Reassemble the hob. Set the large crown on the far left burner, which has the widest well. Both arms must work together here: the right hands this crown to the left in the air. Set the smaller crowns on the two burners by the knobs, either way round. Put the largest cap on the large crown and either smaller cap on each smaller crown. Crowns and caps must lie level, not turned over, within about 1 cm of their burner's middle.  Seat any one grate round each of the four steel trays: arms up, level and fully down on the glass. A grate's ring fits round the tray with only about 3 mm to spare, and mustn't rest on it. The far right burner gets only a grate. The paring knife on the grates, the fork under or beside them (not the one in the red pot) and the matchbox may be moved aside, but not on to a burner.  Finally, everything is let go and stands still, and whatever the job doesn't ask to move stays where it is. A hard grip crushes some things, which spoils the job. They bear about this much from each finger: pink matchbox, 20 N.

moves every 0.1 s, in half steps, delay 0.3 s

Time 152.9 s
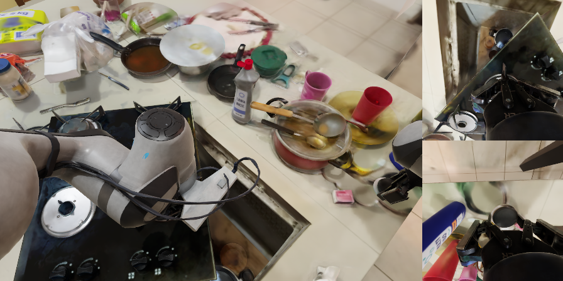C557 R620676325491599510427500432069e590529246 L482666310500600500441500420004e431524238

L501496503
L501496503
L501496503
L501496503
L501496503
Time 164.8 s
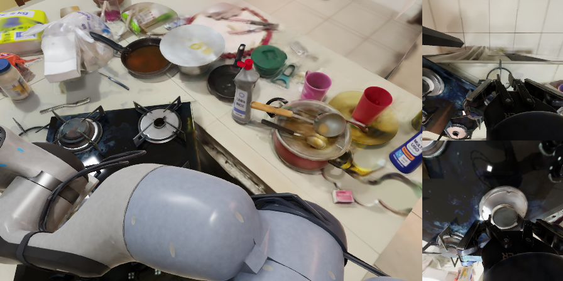C557 R404670311488599507451500413069e518578255 L342659357500600500431500573030e401540269

R513510495 L494564513
R514510493 L495554511
R514510493 L494546513
R514510493 L496542514
R515510491 L496536514
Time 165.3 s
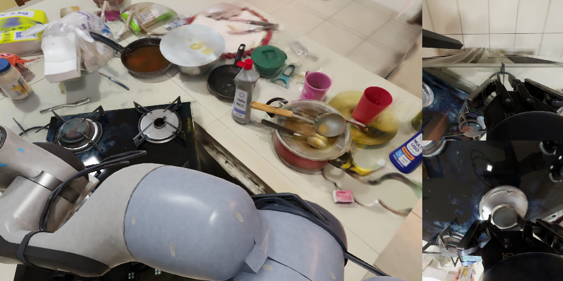C557 R404670311487599507451500413069e518578256 L342672356499600498432500573030e401545273

R515510491 L496536514
R515510491 L496536514
R515510491 L496536514
R515510491 L496536514
R515510491 L496536514
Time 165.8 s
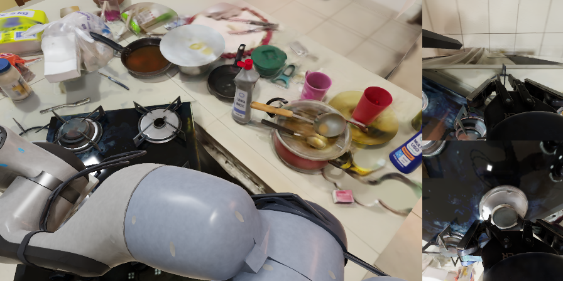C557 R404670311487599508451500413069e518578256 L342675356499600499432500573030e400547275

R515510491 L496530514
R515510491 L496524514
R515510491 L496520514
R515510491 L496516514
R515510491 L496514514
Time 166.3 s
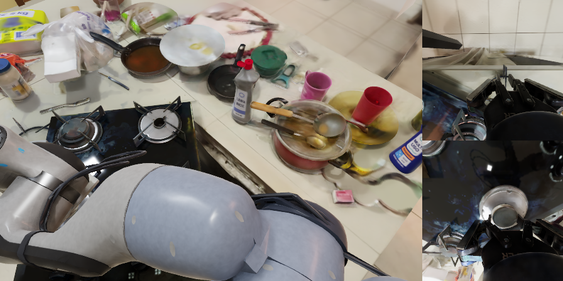C557 R404670311487599508451500413069e518578256 L342678356499600498432500573030e399548276

R515510491 L495512511
R515510491 L496508509
R515510491 L499502506
R515510491
R515510491 L503496499
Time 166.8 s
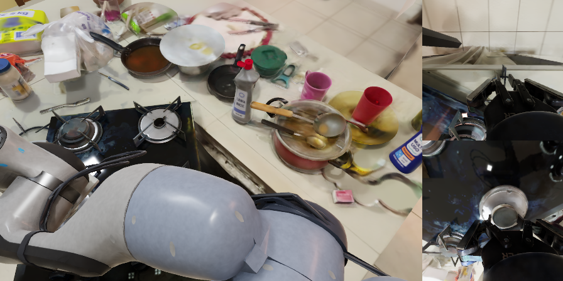C557 R404670311487599508451500413069e518578256 L342680358500600500431500573030e398549277

R515510491 L502496496
R515510491 L502496495
R515510491 L502496495
R515510491 L502496495
R515510491 L502496495
R515510491 L502498495
R515510491 L502496495
R515502491 L502496495
R515496491 L502496495
R515488491 L502498495
R515482491 L502498495
R515480491 L502496495
R515480491 L502496496
R515484491 L501496498
R515488491 L501496498
R515494491
R515500491
R515504491
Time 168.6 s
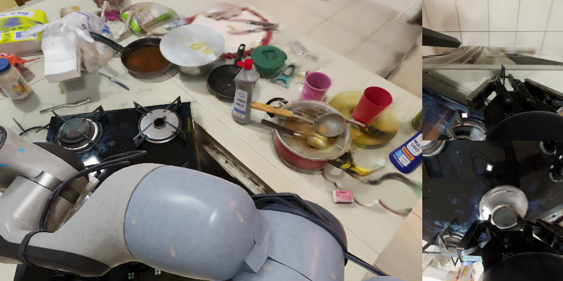C557 R404670311487599508451500413069e518578256 L342680358500600500431500573030e398550277

R515510491
R515510491
R515510491
R515510491
R515510491
R515510491
R515510491
R515510491
R515510491
R515510491
R515510491
R515510491
R515510491
R515510491
R518510489
R522510486
R527510484
R531510481
R531510481
R531510481
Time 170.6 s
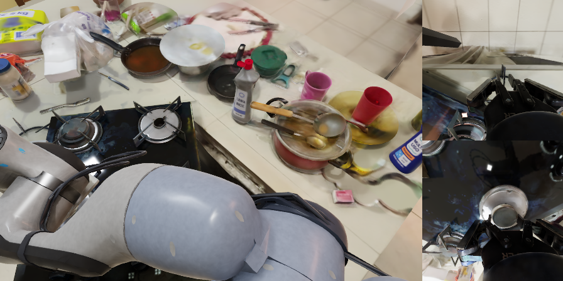C557 R404669311486599508451500413069e518578256 L342680358500600500431500573030e398550277

R531510481496500494490
R531510481496500494490
R531510481496500494490
R531510481496500494490
R531510481496500494490
